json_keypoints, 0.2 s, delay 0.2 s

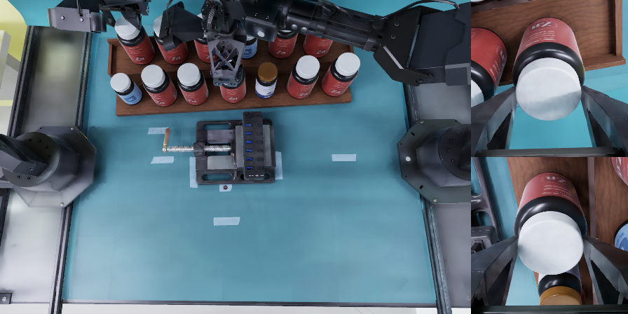R 191 29 129, -2 -2 -100, 100 -9 -2, 49. L 275 250 175, 1 0 -100, 14 99 1, 48. Camera -133 4 676, 22 3 -97, -1 -100 -3
{"right": {"points": [193.3, 31.2, 248.7, 157.0, 31.9, 129.3, 225.2, 25.9, 128.2]}, "left": {"points": [274.6, 249.4, 294.7, 279.9, 283.5, 174.9, 270.6, 216.4, 174.5]}}

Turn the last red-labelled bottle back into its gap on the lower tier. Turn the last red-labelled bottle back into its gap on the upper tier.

{"right": {"points": [193.8, 31.1, 249.9, 164.8, 32.9, 130.3, 219.2, 28.0, 129.5]}, "left": {"points": [274.3, 249.0, 290.8, 277.4, 276.9, 171.0, 269.3, 222.9, 170.7]}}
